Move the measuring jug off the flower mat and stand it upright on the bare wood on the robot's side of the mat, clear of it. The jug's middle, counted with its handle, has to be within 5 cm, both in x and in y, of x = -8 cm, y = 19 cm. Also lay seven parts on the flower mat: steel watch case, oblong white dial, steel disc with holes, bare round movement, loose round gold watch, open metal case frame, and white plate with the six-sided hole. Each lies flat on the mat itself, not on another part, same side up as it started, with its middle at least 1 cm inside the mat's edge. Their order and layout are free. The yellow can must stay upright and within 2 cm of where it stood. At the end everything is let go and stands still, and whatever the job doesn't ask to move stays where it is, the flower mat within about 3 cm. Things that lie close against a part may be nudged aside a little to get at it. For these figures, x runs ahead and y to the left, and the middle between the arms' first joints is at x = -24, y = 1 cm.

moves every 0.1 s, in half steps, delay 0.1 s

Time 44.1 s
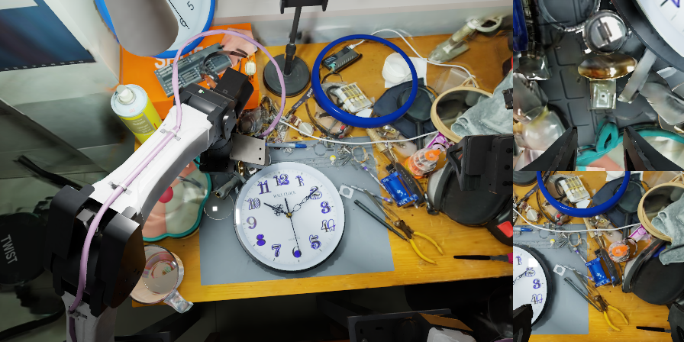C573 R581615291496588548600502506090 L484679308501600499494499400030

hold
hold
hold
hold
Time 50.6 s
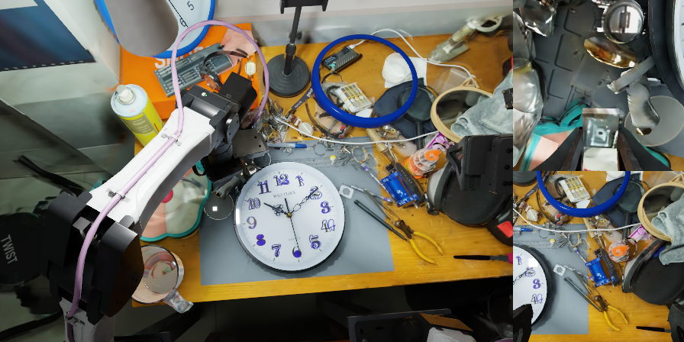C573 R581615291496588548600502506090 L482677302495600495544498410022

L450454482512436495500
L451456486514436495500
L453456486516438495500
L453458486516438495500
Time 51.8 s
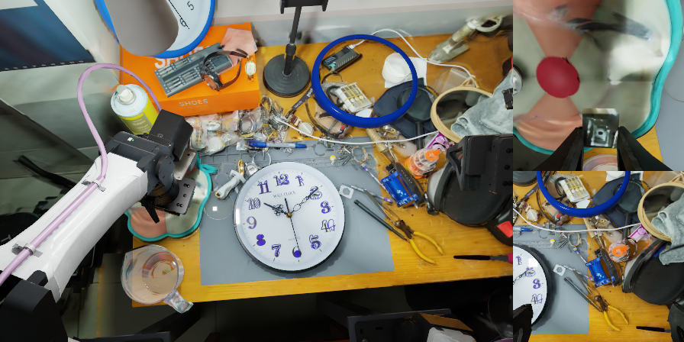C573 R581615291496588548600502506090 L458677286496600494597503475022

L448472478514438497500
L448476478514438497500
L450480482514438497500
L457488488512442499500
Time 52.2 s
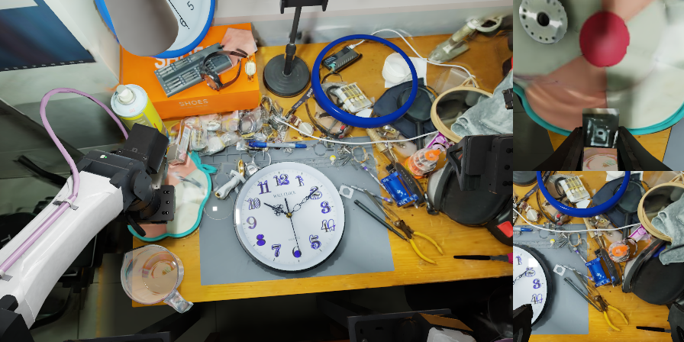C573 R581615291496588548600502506090 L450677280497600494600503504022

L459494489512446499500
L474488498512462499500
L478490502514476499500
L485492509514488497500
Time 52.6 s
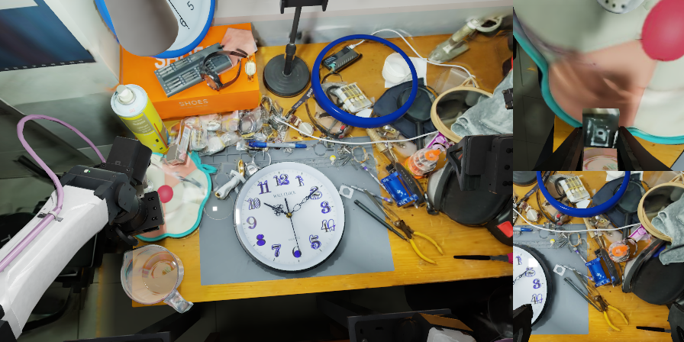C573 R581615291496588548600502506090 L444680276497600493596504526022

L483496507514492497500
L483494507512494499500
L485490509512496499500
L489490513512498499500
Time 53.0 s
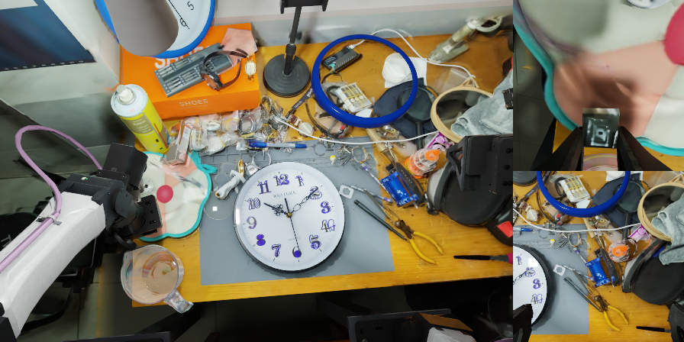C573 R581615291496588548600502506090 L443684275498600494595503530022

L491492515512498499500
L493494513510498499500
L493494513510498499500
L493492513508498499500
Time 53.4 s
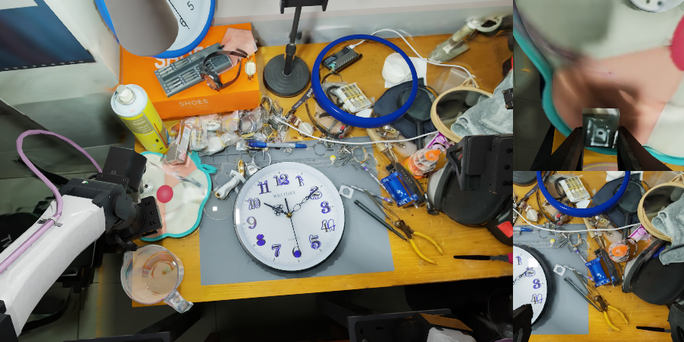C573 R581615291496588548600502506090 L442685275499600496595502530022

L493488511506498500500
L493486509
L493486507
L493484509
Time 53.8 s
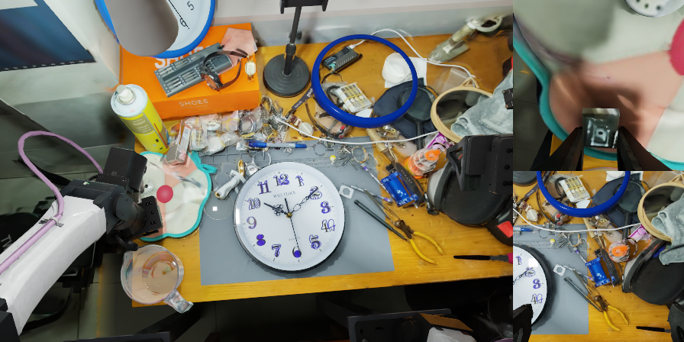C573 R581615291496588548600502506090 L442686276499600497595502530022

L493484507
L493484507
L497486506
L499486506
L500488504
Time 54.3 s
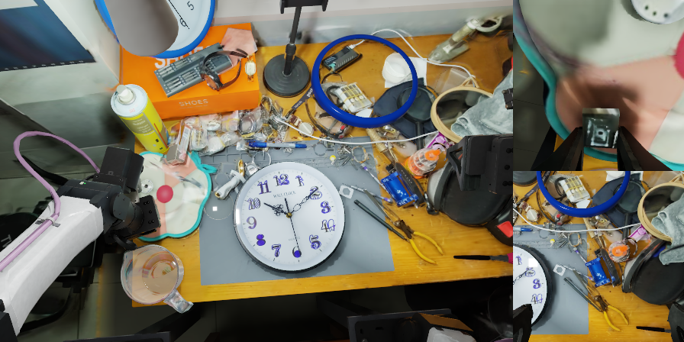C573 R581615291496588548600502506090 L442686276499600498595502531022

L498492504
L498494504
L500496504
hold
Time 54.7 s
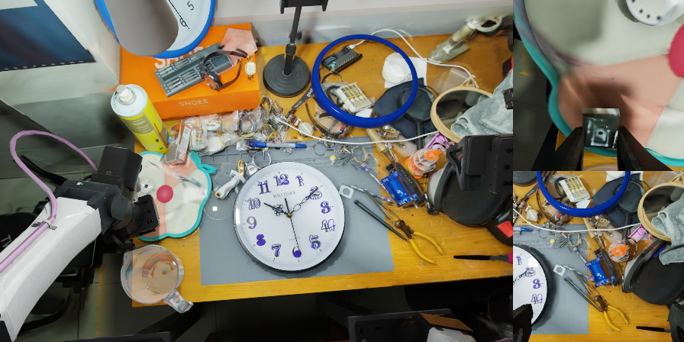C573 R581615291496588548600502506090 L442684276499600499595501531022

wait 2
L500506500
L500510500
L500516500
L500520500
L500520498
L498520496
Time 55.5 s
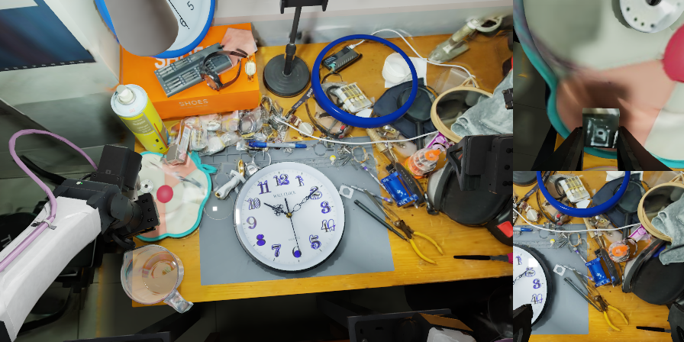C573 R581615291496588548600502506090 L442684277499600500595500531022

L497520492496500502514
L497520490496500502507
L497520490
L497520490
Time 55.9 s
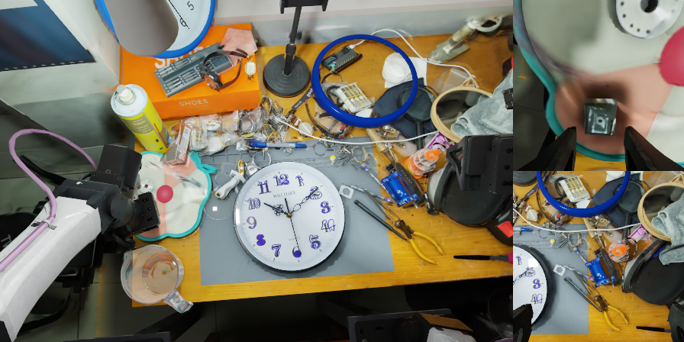C573 R581615291496588548600502506090 L442684278500600501595500531030

L497518490
L500512494
L500504498
L500486500
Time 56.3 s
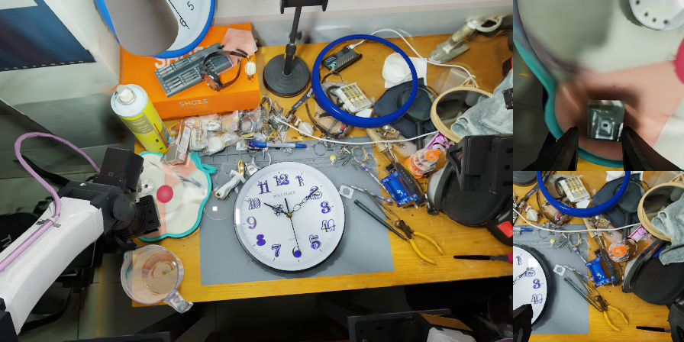C573 R581615291496588548600502506090 L441687277499600499595501531029

L500472500
L502452498
L502434502
L502410506
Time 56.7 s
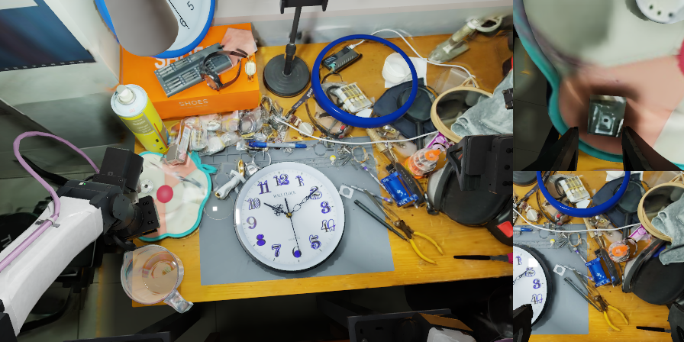C573 R581615291496588548600502506090 L441685276498600498595502531029

L504398504
L529418510
L553442516
L563466515
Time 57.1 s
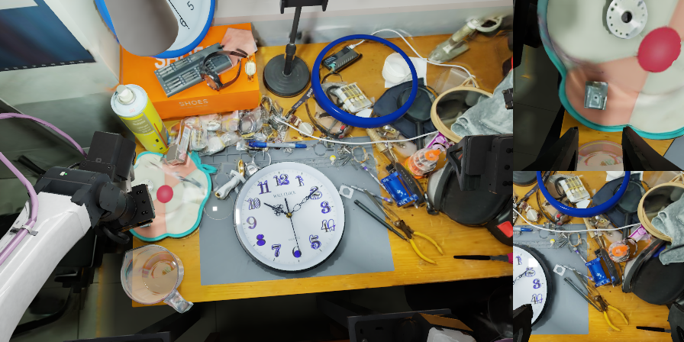C573 R581615291496588548600502506090 L443672280499600502595501531029

L568484520494496499500
L568490526494494499500
L577490534496494498500
L582488541498494498495
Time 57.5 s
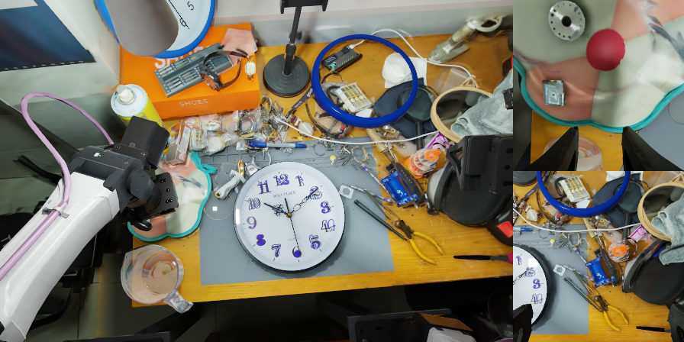C573 R581615291496588548600502506090 L454671285498600500596502529029

L580488542498494498495
L576488542498494498491
L574490542496494498491
L574490544496494500491
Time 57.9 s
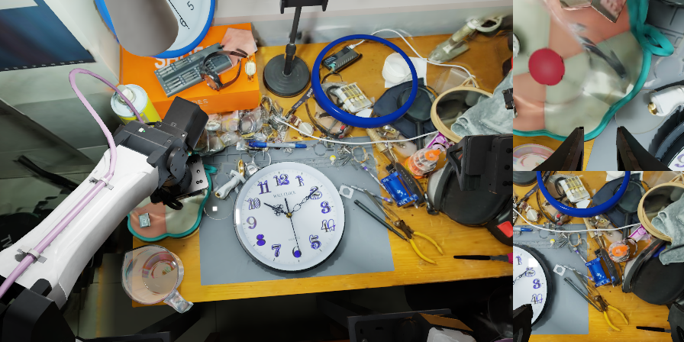C573 R581615291496588548600502506090 L467671293499600501596501529019

L572490544496494500492
L570492542496494500493
L566492543494496500495
L564492543494496500500
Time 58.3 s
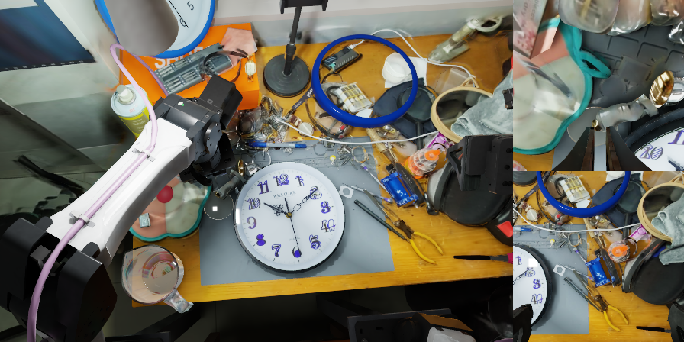C573 R581615291496588548600502506090 L480670303499600502595500530006

L557496537492496501500
L548500526492496503500
L537502515490498503500
L531504507490498503500
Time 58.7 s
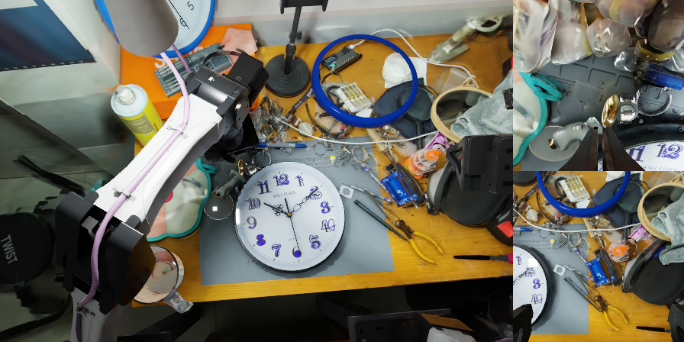C573 R581615291496588548600502506090 L490671313500600503595499530003

L524502504492498503500
L516500495492498503500
L509504489492498503500
L507508489492498503500
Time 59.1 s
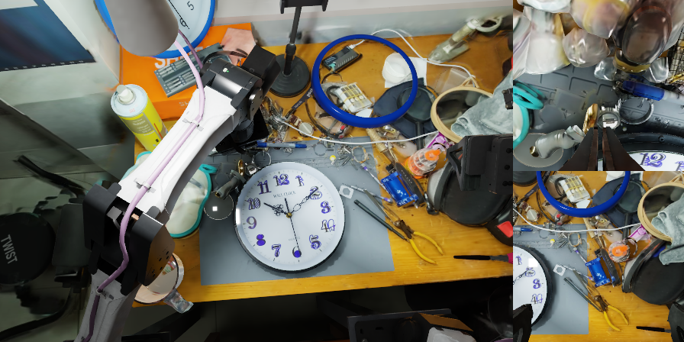C573 R581615291496588548600502506090 L493672316499600502595500531003

L507512493494498500500
L510514495
L510514495
L512516497
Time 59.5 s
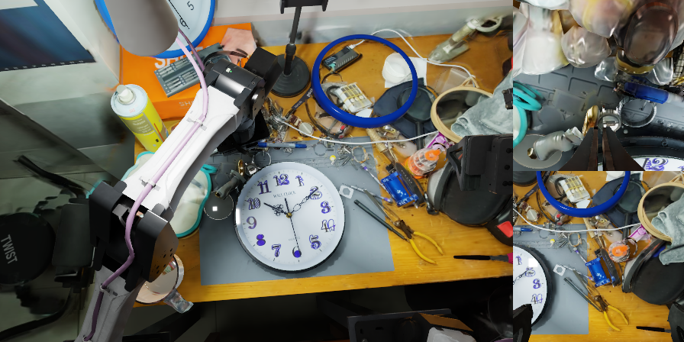C573 R581615291496588548600502506090 L493674316498600500595501531003

L512514497
L514508499
L512502497
L512500497
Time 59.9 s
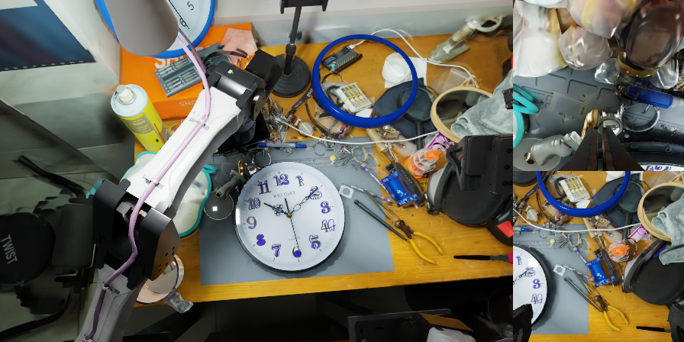C573 R581615291496588548600502506090 L494676316498600499595502531003

L512498497
L512498497
L510498499
L506500498
L502500496
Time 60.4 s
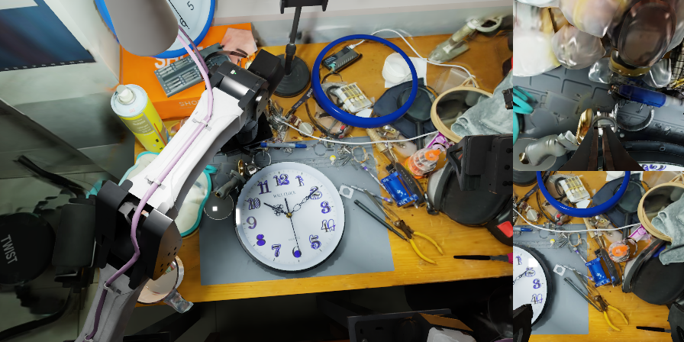C573 R581615291496588548600502506090 L495675316499600500595501532003

L498502496
L498500496
L498500496
hold
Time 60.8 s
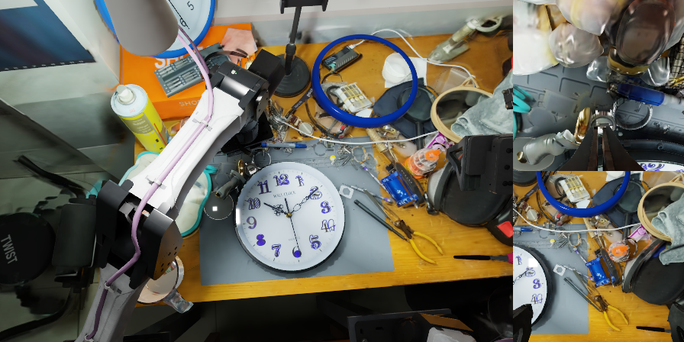C573 R581615291496588548600502506090 L495676316499600499595501532003

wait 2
L502514496
L505528494
L505538494
L510536497
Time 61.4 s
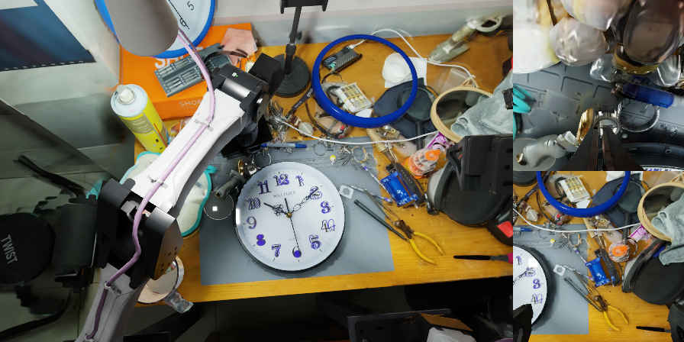C573 R581615291496588548600502506090 L495678314498600497595503532003

L510530505506502498500
L509526507506500498500
L507518507506500498500
L507516507506500498500
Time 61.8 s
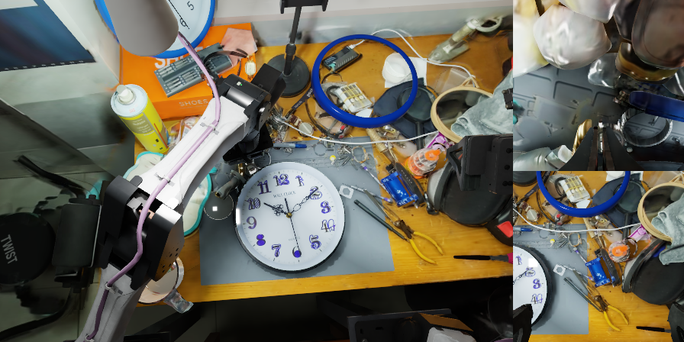C573 R581615291496588548600502506090 L495684314498600497595503532003

L504518506
L504514506
L504514504
L502516504
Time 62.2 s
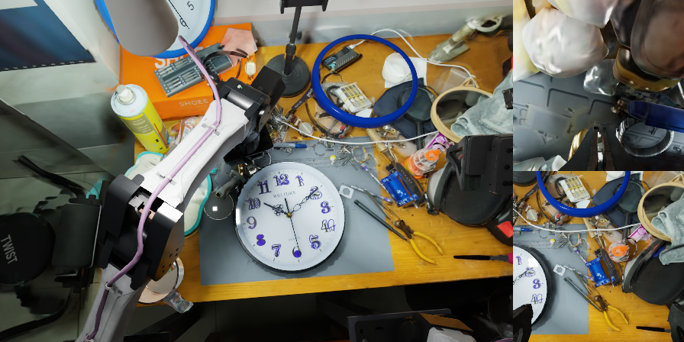C573 R581615291496588548600502506090 L496685314498600498595502532003

L502520502
L502522502
L502516502
L500514502
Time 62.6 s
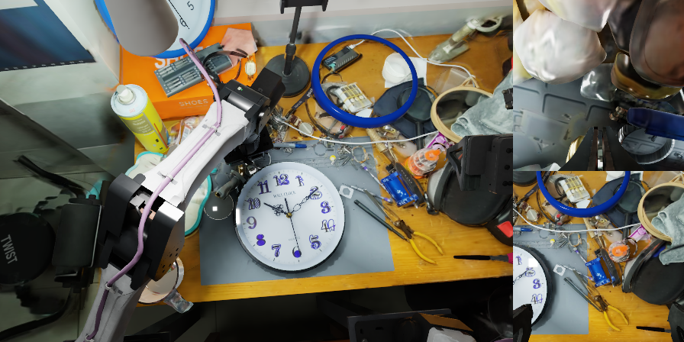C573 R581615291496588548600502506090 L496687314499600498595502532003

L500512500500500500509
L500510500500502500509
L500510500500502500505
L500510500
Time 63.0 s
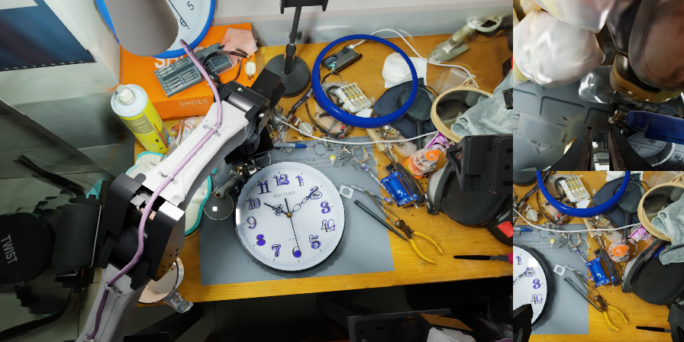C573 R581615291496588548600502506090 L496688314499600499595501532011

L500508500
L500508500
L500504498500500500514
L500502498500500500514
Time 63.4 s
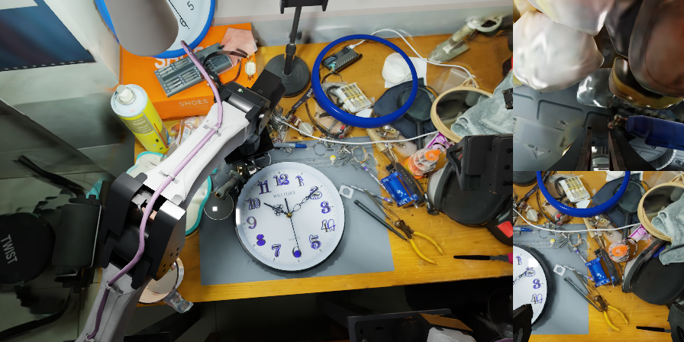C573 R581615291496588548600502506090 L496689315499600499595501532014

L498500498500500500507
L498496502
L498496502
L498496502
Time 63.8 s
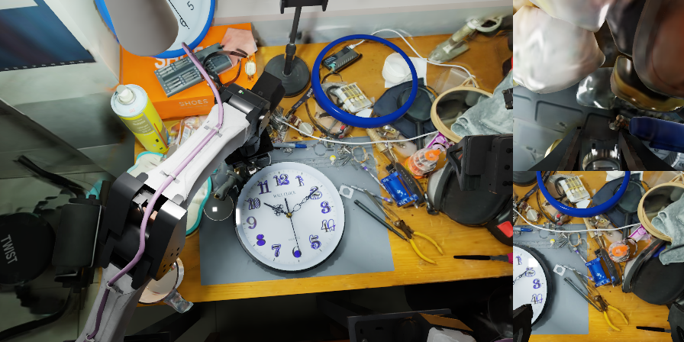C573 R581615291496588548600502506090 L496689314499600498595502532024

L498496502502500500510
L498496502502500500510
L500496502502500500506
L500496502
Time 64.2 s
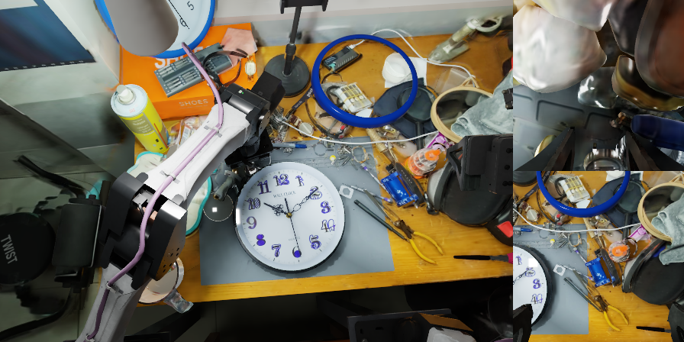C573 R581615291496588548600502506090 L496689314499600498595502532034

L500496502
L500496502
L500496502
L500496502
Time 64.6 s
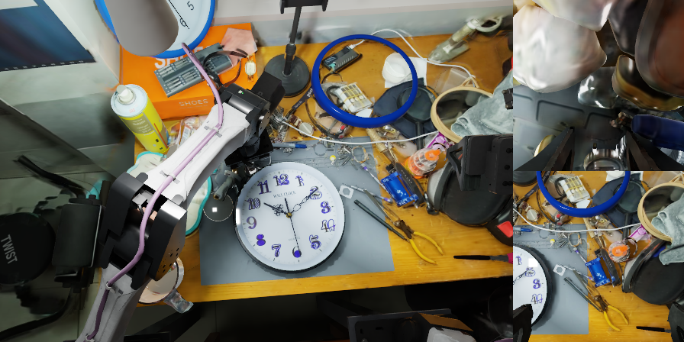C573 R581615291496588548600502506090 L496689314499600498595502532034

L500496502
L500496502
L500496502
L500496502
L500496502
L500496502
L500496502
L500496502
hold
L500496502
L500496502
L500496502
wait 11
L502498496
L505498492
L507498485
L508500481
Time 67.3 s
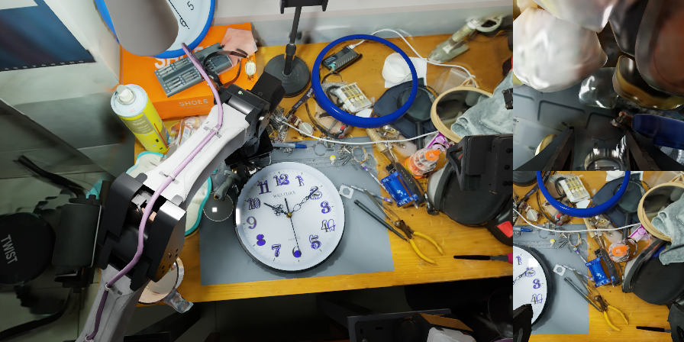C573 R581615291496588548600502506090 L496689314498600499595502531034

L510502477
L510502477
L510502479
L510502479
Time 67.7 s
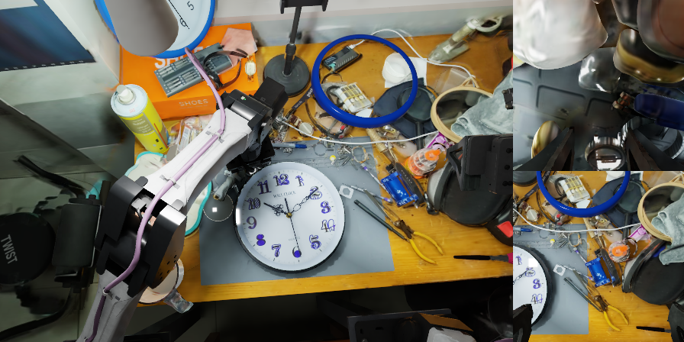C573 R581615291496588548600502506090 L497689311498600500595502531034

L509504483
L507504487
L507504493
L505502494
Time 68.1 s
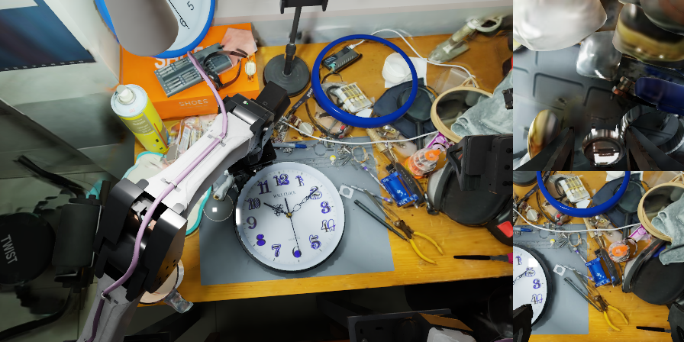C573 R581615291496588548600502506090 L497689310498600500595502531034

L505502494
L505502494
L503502494
L503502494
L503502494
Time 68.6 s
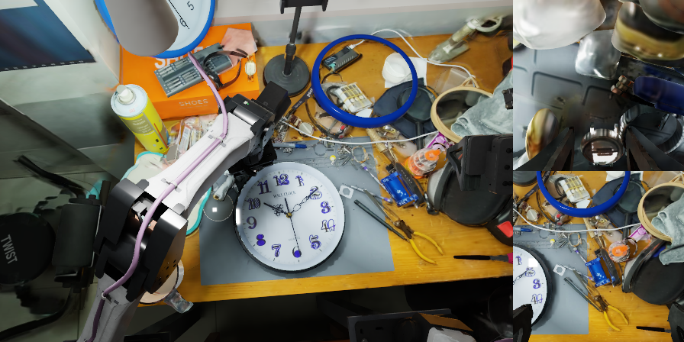C573 R581615291496588548600502506090 L497689310498600500595502531034

L502502496
L502502496
hold
hold
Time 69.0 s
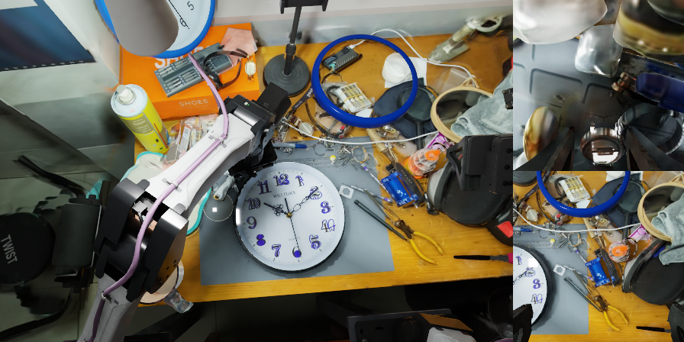C573 R581615291496588548600502506090 L498689309498600499595502531034

L502504500
L500510500
L500508500
L500508498
L500508498
